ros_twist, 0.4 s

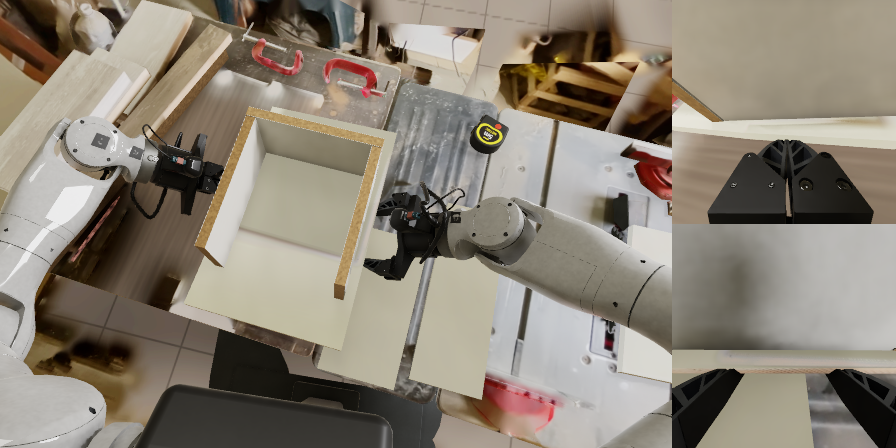R 361 -54 29, 8 76 -64, 99 -10 -1, 90. L 422 213 30, 13 -77 -63, -98 0 -20, 0. Camera 107 -28 801, 33 5 -94, 15 -99 0

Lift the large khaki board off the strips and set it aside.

right_twist: {linear: {x: 0.004, y: 0.058, z: -0.006}, angular: {x: -0.02, y: 0.00, z: -0.01}}
right_gripper: {position: 0.089}
left_twist: {linear: {x: 0.005, y: 0.059, z: -0.002}, angular: {x: 0.03, y: -0.02, z: -0.01}}
left_gripper: {position: 0.000}
